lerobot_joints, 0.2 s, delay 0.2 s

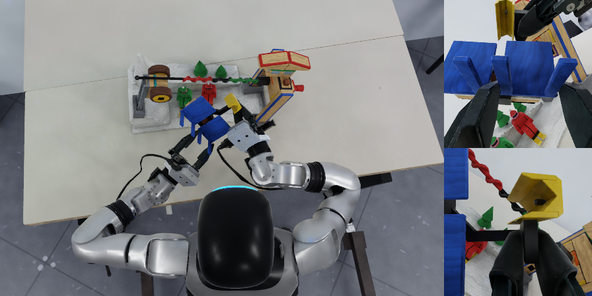R joints -57 -41 44 -43 56 51 -59, 327 -16 200, 94 35 -3, 32 -82 48, 8. L joints -21 77 -45 -24 -10 -25 23, 265 69 156, 68 -71 18, -47 -62 -63, 47. Camera -32 36 1013, 31 -1 -95, -4 -100 0
{"right_j1.pos": -57.0, "right_j2.pos": -41.3, "right_j3.pos": 44.1, "right_j4.pos": -43.2, "right_j5.pos": 56.1, "right_j6.pos": 51.1, "right_j7.pos": -59.0, "right_grip.pos": 10, "left_j1.pos": -20.7, "left_j2.pos": 76.6, "left_j3.pos": -44.9, "left_j4.pos": -23.8, "left_j5.pos": -10.5, "left_j6.pos": -25.1, "left_j7.pos": 23.4, "left_grip.pos": 58}

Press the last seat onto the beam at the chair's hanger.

{"right_j1.pos": -57.0, "right_j2.pos": -41.2, "right_j3.pos": 44.1, "right_j4.pos": -43.2, "right_j5.pos": 56.1, "right_j6.pos": 51.0, "right_j7.pos": -59.0, "right_grip.pos": 0, "left_j1.pos": -19.7, "left_j2.pos": 77.4, "left_j3.pos": -44.6, "left_j4.pos": -29.1, "left_j5.pos": -8.4, "left_j6.pos": -17.0, "left_j7.pos": 27.1, "left_grip.pos": 41}
